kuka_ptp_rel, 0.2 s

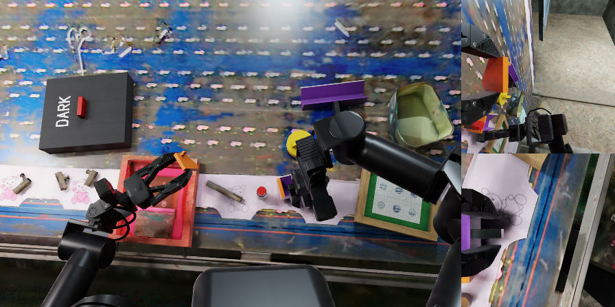R joints -67 -35 92 -84 23 -53 78, 306 -139 27, -25 -7 -97, -25 97 0, 43. L joints 24 45 -4 -100 44 -20 -46, 374 201 165, 57 -82 -1, -81 -57 11, 53. Camera 153 -3 1015, 28 9 -95, 4 -100 -8

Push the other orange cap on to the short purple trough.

R: PTP_REL {A1 -0.12, A2 0.01, A3 -0.07, A4 -0.03, A5 0.04, A6 0.19, A7 0.07}
R: GRIP(0.0)
L: GRIP(12.6)
